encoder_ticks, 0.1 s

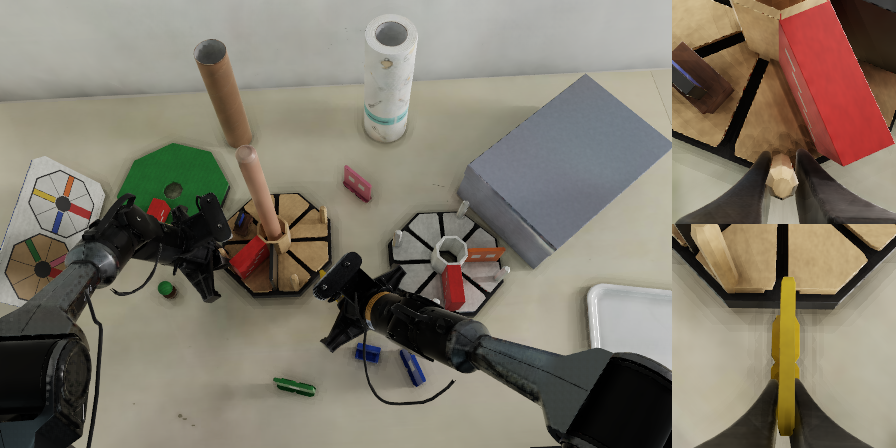R joints 51 107 -53 -13 9 18, 282 7 47, 38 36 -85, 69 -72 0, 6. L joints -1 110 -62 -35 43 93, 361 211 54, 14 -38 -91, -93 -37 1, 13. Camera 70 22 865, 39 0 -92, -5 -100 -2
2630,3264,1448,1897,2150,2254,6,2031,3301,1348,1648,2535,3109,13

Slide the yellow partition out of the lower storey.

2631,3255,1458,1900,2136,2251,0,2031,3301,1348,1649,2535,3107,0
